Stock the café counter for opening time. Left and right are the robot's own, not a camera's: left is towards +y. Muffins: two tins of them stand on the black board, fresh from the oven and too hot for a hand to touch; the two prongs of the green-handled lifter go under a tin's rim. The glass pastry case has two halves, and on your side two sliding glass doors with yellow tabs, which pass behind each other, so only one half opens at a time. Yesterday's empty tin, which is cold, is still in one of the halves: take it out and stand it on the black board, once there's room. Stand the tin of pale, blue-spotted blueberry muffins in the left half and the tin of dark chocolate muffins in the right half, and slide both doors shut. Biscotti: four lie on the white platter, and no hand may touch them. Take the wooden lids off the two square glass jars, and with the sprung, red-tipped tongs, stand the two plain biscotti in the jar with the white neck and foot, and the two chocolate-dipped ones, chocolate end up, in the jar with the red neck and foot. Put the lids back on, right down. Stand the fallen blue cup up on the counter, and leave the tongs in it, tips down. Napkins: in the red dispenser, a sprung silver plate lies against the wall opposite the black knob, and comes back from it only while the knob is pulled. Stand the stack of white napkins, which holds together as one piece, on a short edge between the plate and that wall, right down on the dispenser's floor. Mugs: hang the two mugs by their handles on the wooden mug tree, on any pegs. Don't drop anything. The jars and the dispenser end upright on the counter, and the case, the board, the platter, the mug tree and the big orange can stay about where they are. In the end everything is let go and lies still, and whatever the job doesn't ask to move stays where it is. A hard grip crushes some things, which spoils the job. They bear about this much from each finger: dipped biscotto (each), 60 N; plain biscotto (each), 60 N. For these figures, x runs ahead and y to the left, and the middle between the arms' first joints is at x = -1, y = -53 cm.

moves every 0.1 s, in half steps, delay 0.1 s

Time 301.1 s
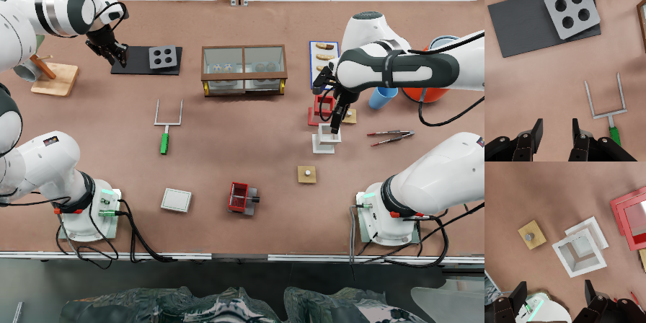C569 R581716363503594465547529584075e635590301 L393702417500600500596500473040e385592306

R558536539500480536500e476498500
R562534537502480536500e478498502
R566534535504482536500e478498506
R570534531506482534500e480498508
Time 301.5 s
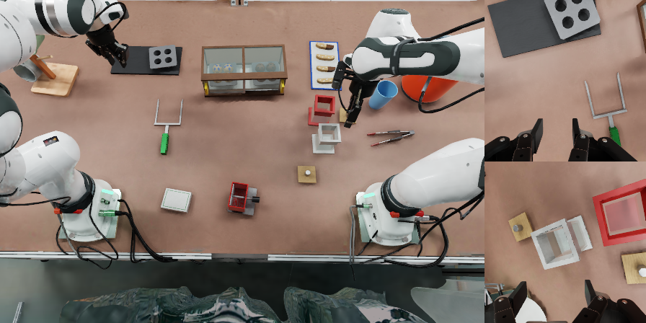C569 R594721372491593465531536588075e631589302 L393702417500600500596500473040e385592306

R570536529510482534500e482498510
R572536523512482534500e484498510
R572536519514482532500e486500512
R574534515516484530500e486500512
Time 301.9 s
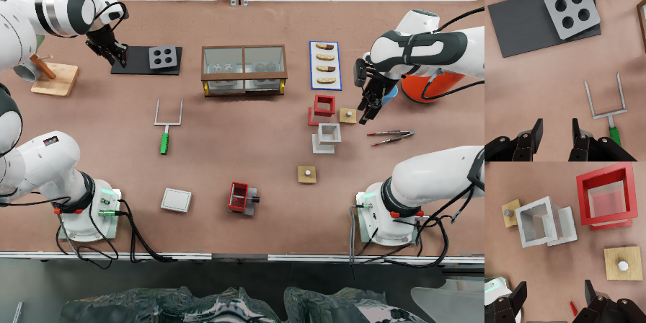C569 R605725377482593468519535592075e629589304 L393702417500600500596500473040e385592306

R574532511518484528500e488500512
R572532507520484526500e490500512
R572532503520484526500e494500514
R570530497522484524500e496500514
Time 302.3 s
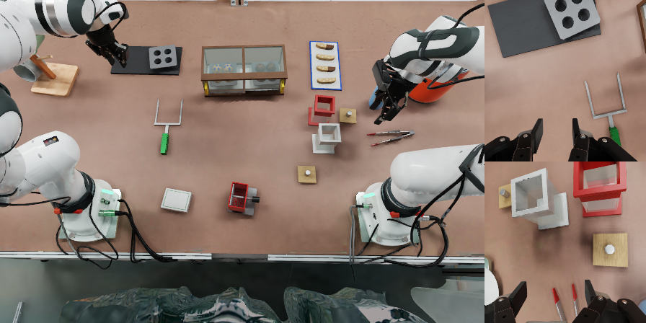C569 R619729379473593474507529595075e627589306 L393702417500600500596500473040e385592306

R568530495522486522500e496500514
R564530491522488518500e498500514
R560528489522488516500e498500512
R554526487522488514500e500500512
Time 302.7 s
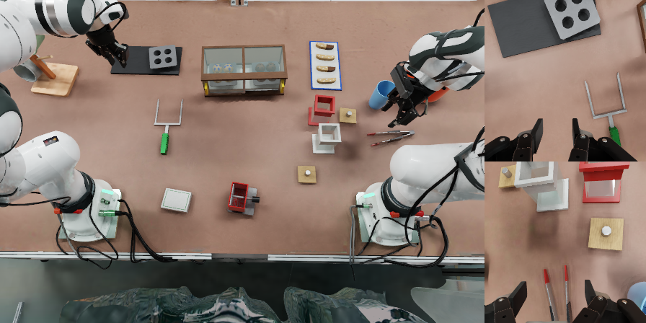C569 R633733378466592481496519598075e627589308 L393702417500600500596500473040e385592306

R550524485520488514500e502500510
R546522485520490512500e502500510
R540522486520492510500e502500508
R534520486518492508500e502500508
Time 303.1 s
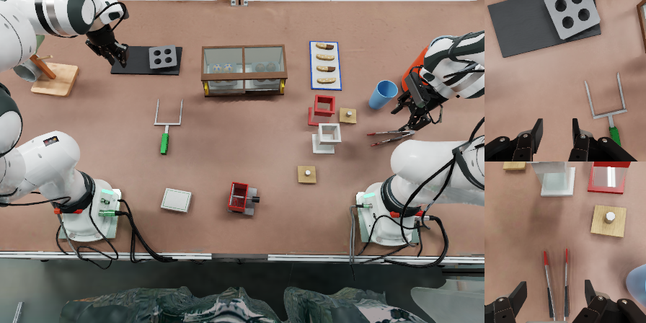C569 R642735376463592487490510599075e628589310 L393702417500600500596500473040e385592306

R528520486516494508500e502500506
R522516486514494506500e502500504
R516514490514496506500e502500504
R510512492512496504500e500500502
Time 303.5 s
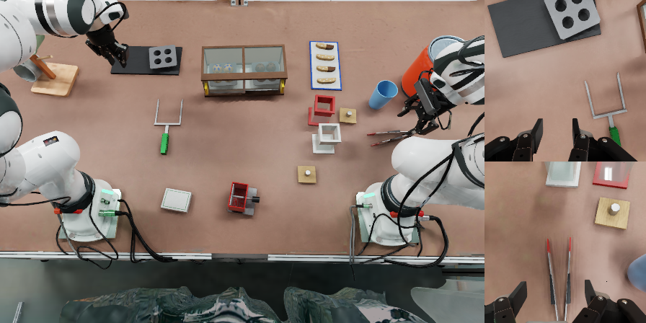C569 R647737374461592490486504599075e628589311 L393702417500600500596500473040e385592306

R502512494510498504500e498500500
R496510496508500502500e498500500
R492508498506500502500
R492508498506500502500
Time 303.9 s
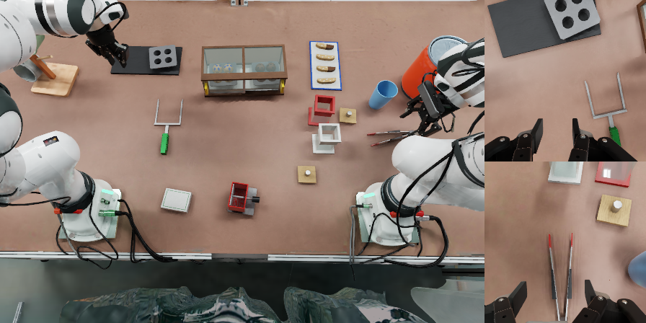C569 R649737374461592492485503599075e628589312 L393702417500600500596500473040e385592306

R492506498506500502500
R492506498506500502500
R494506498
R496502498
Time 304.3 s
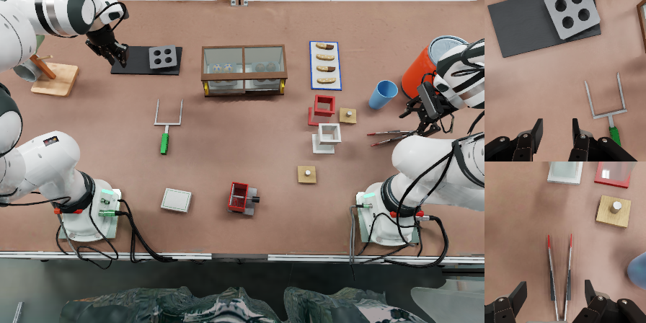C569 R648738374460591493485501599075e628589312 L393702417500600500596500473040e385592306

hold
hold
hold
hold
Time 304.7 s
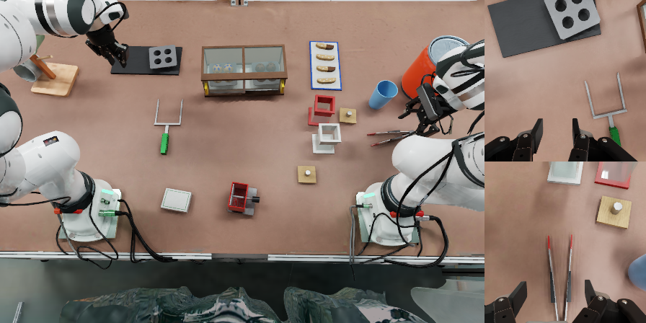C569 R648739374460591494485500599075e628589312 L393702417500600500596500473040e385592306

R498508500
R498520500
R498530500
R496540498498498502500
R496546500
R496548500
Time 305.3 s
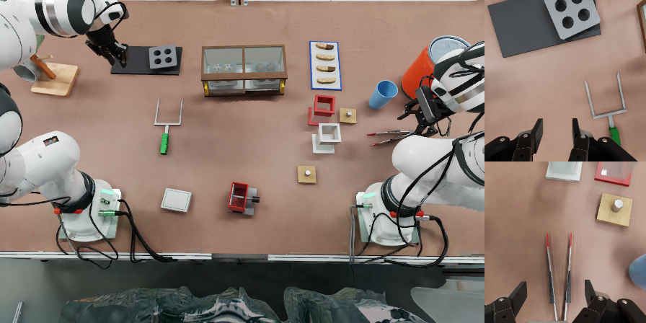C569 R648741374460592495485499599075e629589314 L393702417500600500596500473040e385592306

R496550502496496502500
R494548504
R494546508
R494546510
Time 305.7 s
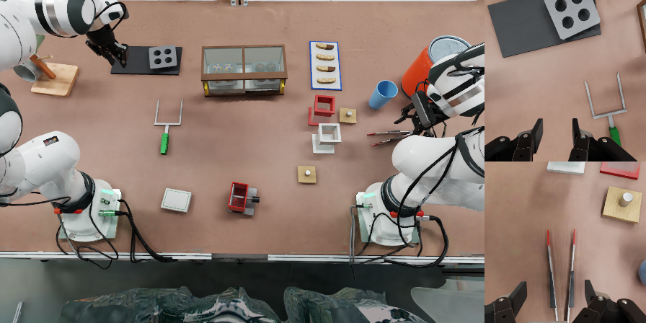C569 R647747372460592494484499599075e633590320 L393702417500600500596500473040e385592306

R494544512498496502500
R494540512
R494536512
R496526512
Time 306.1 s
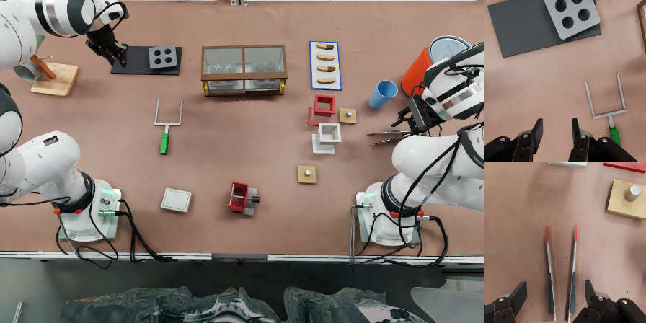C569 R647752372460591494483499599075e636592325 L393702417500600500596500473040e385592306

R496518512
R496510512
R496506512
R496506512
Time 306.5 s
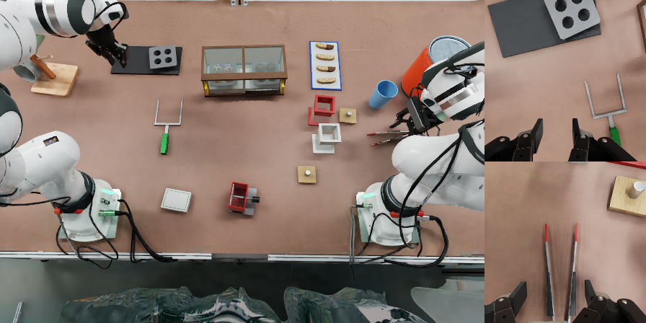C569 R647754372460591494483499599075e638592328 L393702417500600500596500473040e385592306

R496506512
R496506510
R498506506
R502504502
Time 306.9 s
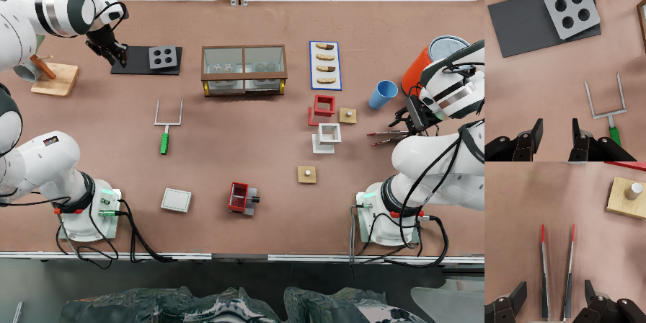C569 R646755374460591493482499598075e638593329 L393702417500600500596500473040e385592306

R504502498
R504506498
R504510498
R502516498
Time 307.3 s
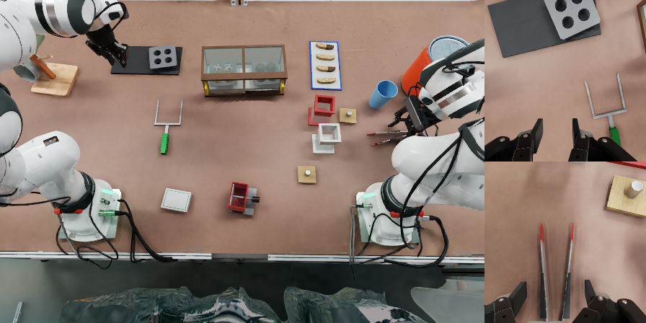C569 R646756374459591493482500598075e639593330 L393702417500600500596500473040e385592306

R500518498
R500514500
R500508500
hold
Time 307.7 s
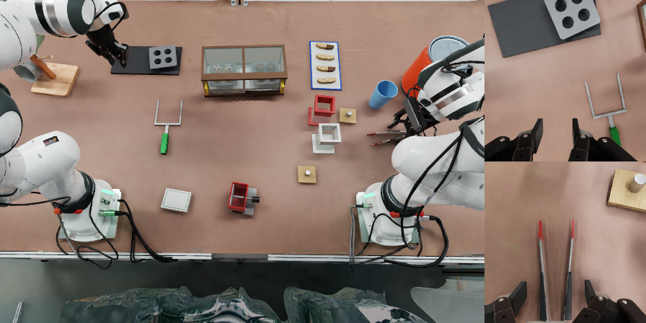C569 R647758374460591493483501599075e640594333 L393702417500600500596500473040e385592306

hold
hold
hold
hold
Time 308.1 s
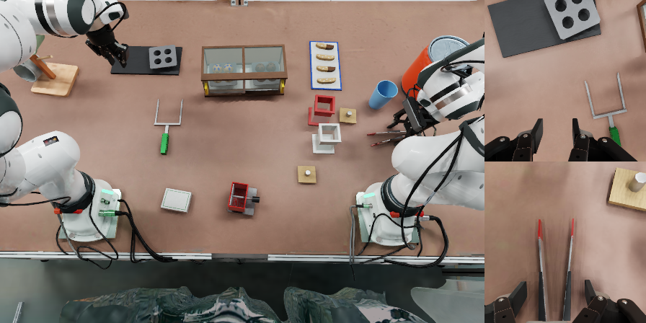C569 R647758374459591493483500599075e641595333 L393702417500600500596500473040e385592306

hold
hold
hold
hold
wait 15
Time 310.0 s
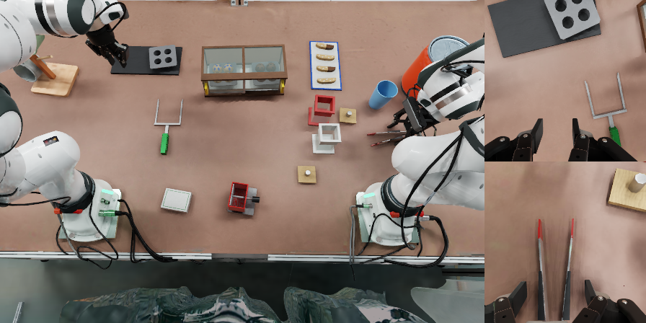C569 R647758374460591493482500598075e641594333 L393702417500600500596500473040e385592306

hold
hold
hold
hold
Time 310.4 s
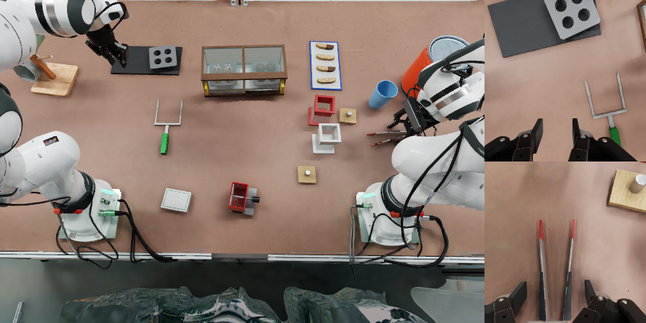C569 R647758374460591493482500598075e640594333 L393702417500600500596500473040e385592306

hold
R500500500500500500460
R500500500500500500460
R500500500500500500460
R500500500500500500475
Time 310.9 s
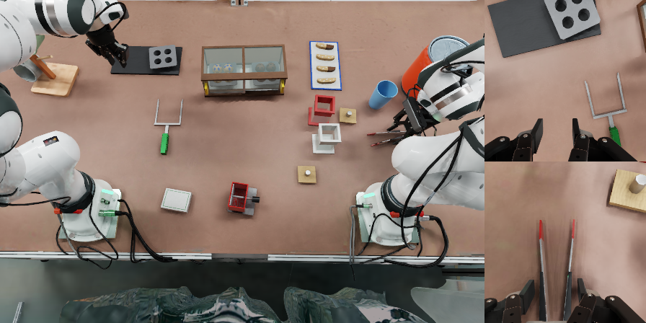C569 R647758374460591493482500598042e640594333 L393702417500600500596500473040e385592306

R500500500500500500491
hold
hold
hold
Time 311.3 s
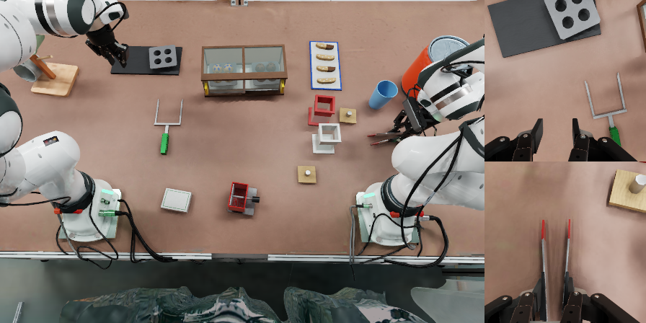C569 R647758374460591493482500598034e640594332 L393702417500600500596500473040e385592306

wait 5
R498454506
R496406512500500498500
R490364534500500496500
R489338552500502492500
R483332570500502488500
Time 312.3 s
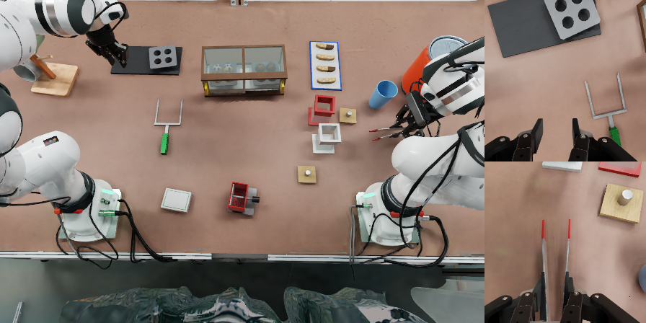C569 R645748377459591493482500598034e635592324 L393702417500600500596500473040e385592306

R479340580500502486500
R473356590498502486500
R469370596498504486500
R461378600496504484500
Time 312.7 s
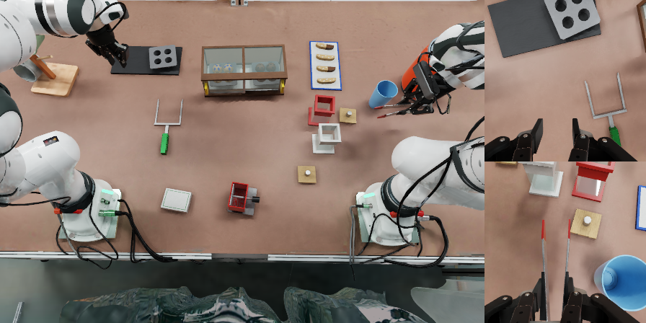C569 R642725389464593496484498599034e623589307 L393702417500600500596500473040e385592306

R455384603494504482500
R449404593494504482500
R447422585496506482500
R447440575496506482500
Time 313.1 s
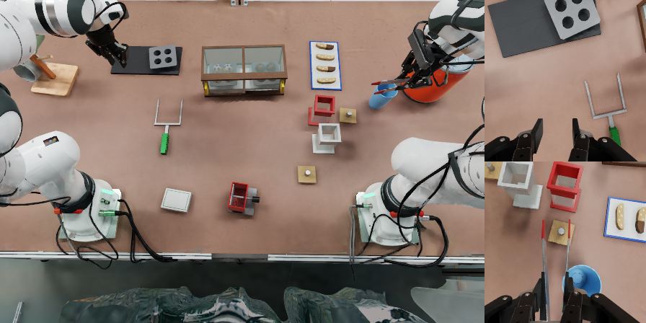C569 R633708404472596498487498599034e619590304 L393702417500600500596500473040e385592306

R465460552496504486500
R469482558496504486500
R471500570496504486500
R467514588496506486500
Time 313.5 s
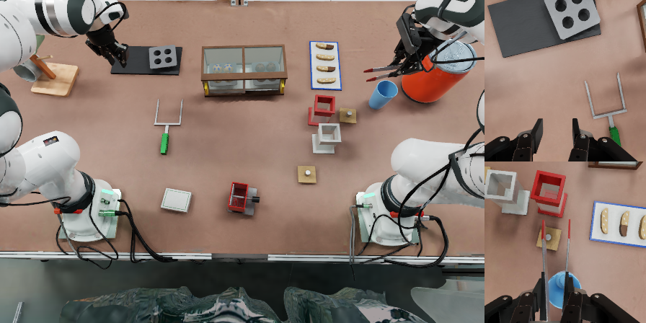C569 R628703410478598499489499599034e618590304 L393702417500600500596500473040e385592306

R469520586496504490500
R469540590496504492500
R471554594496504492500
R469566598496504492500
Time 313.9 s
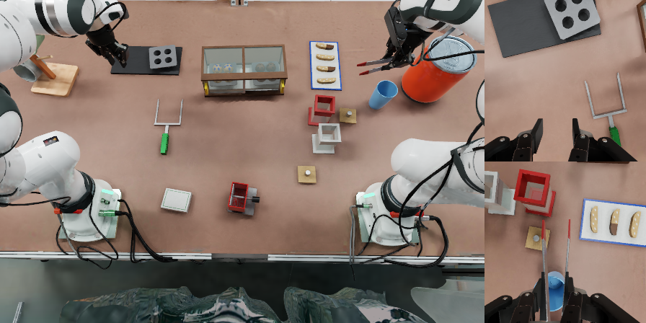C569 R624704418484599500492498600034e619590310 L393702417500600500596500473040e385592306

R471560586496504494500
R469568582496502494500
R471576580496502494500
R469586580498504494500
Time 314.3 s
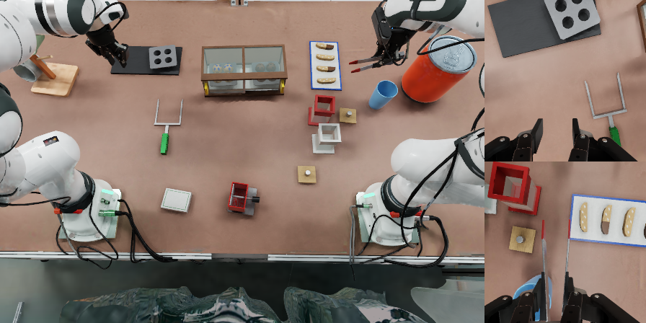C569 R620712427489599500493499600034e623590321 L393702417500600500596500473040e385592306

R471576570
R473582566498504498500
R479582560
R481580556498502496500
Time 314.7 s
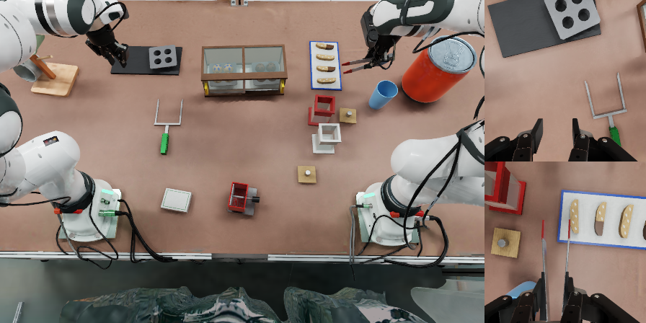C569 R617723434491600500494499600034e628593333 L393702417500600500596500473040e385592306

R481578550
R485560544
R488554538
R494548532
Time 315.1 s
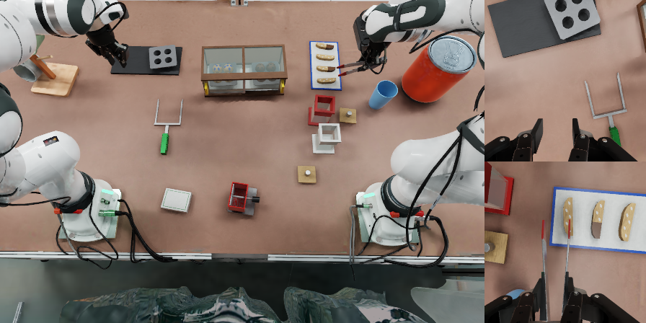C569 R615729436492600500494499600034e630596339 L393702417500600500596500473040e385592306

R496548530
R496546526
R496546526
R496546526
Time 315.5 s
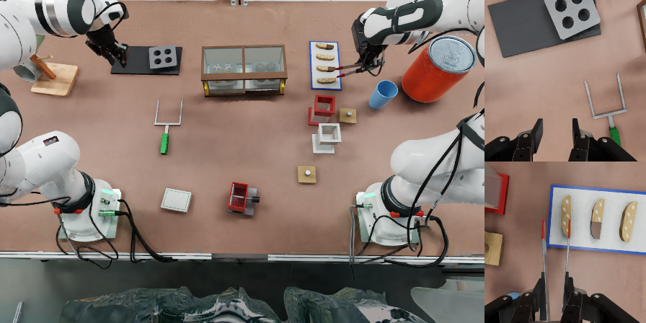C569 R615733437492600500494499600034e631597342 L393702417500600500596500473040e385592306

R496546526
R494544524
R494538524
R494532524
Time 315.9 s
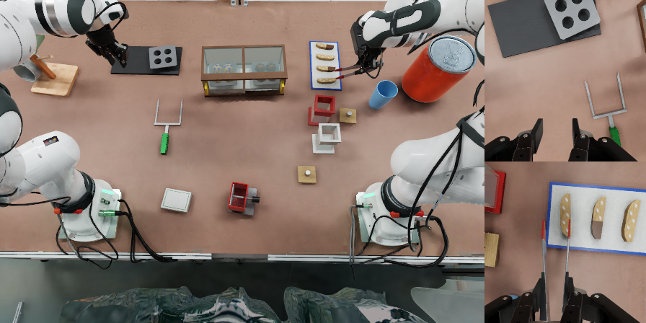C569 R615736438492600500494500600034e632598344 L393702417500600500596500473040e385592306

R496528524
R496526524
R496524520
R496522514
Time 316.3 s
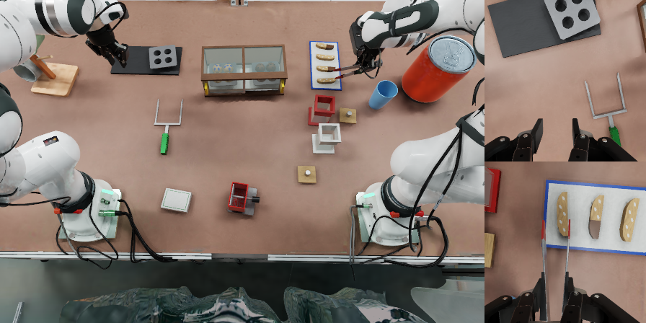C569 R615737440493600500495499600034e632599347 L393702417500600500596500473040e385592306

R498516506
R500508502
hold
R502492496
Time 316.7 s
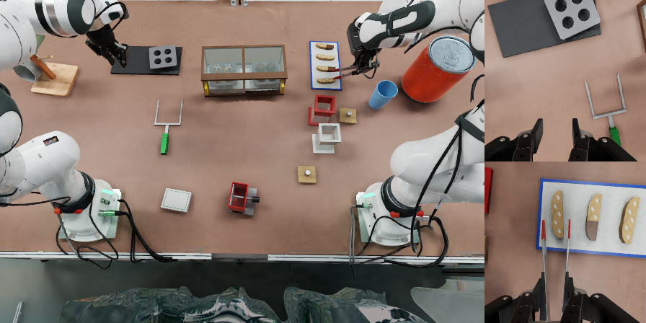C569 R615741441492600499495500600034e633601350 L393702417500600500596500473040e385592306

R502490496
R502492494
R502492494
R502492494
R502492494
R502492494
R500492492
R500494492
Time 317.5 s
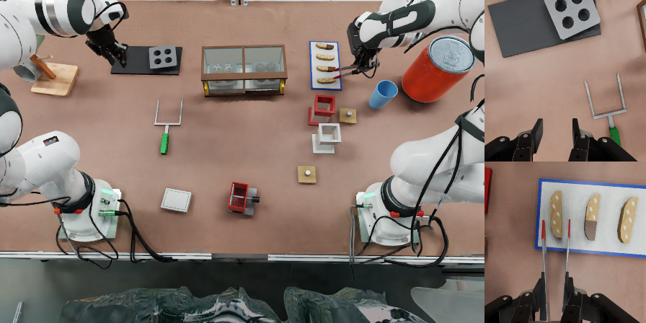C569 R615740442492600500495500600034e633601350 L393702417500600500596500473040e385592306

R500498490
R500500490
R498502492
R498500496
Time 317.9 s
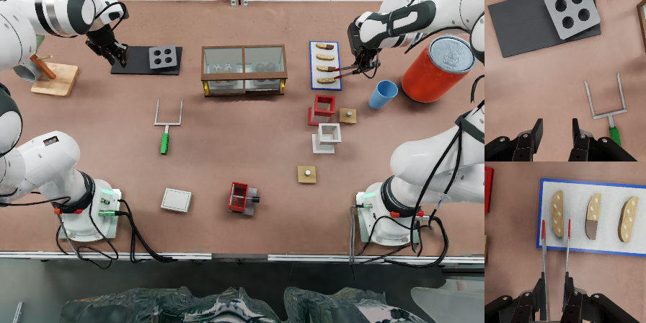C569 R615739441493600500495500600034e633601349 L393702417500600500596500473040e385592306

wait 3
R498508502
R496518502
R494526502
R492534504
